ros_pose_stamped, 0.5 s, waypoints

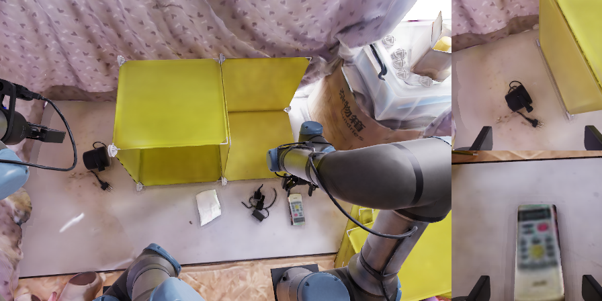R 339 -367 52, -56 3 -83, 6 100 -1, 87. L 454 404 484, 43 -8 -90, -32 -94 -7, 88. Camera 79 12 1113, 41 -9 -91, -10 -99 5
right_pose: {position: {x: 0.3388, y: -0.3667, z: 0.0520}, orientation: {x: -0.027, y: -0.955, z: -0.005, w: 0.295}}
right_gripper: {position: 0.0871}
left_pose: {position: {x: 0.4536, y: 0.4036, z: 0.4836}, orientation: {x: 0.961, y: -0.167, z: 0.222, w: 0.001}}
left_gripper: {position: 0.0876}

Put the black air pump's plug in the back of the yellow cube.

right_pose: {position: {x: 0.3388, y: -0.3666, z: 0.0520}, orientation: {x: -0.027, y: -0.955, z: -0.005, w: 0.295}}
right_gripper: {position: 0.0876}
left_pose: {position: {x: 0.5338, y: 0.4797, z: 0.3096}, orientation: {x: 0.888, y: -0.415, z: 0.197, w: 0.021}}
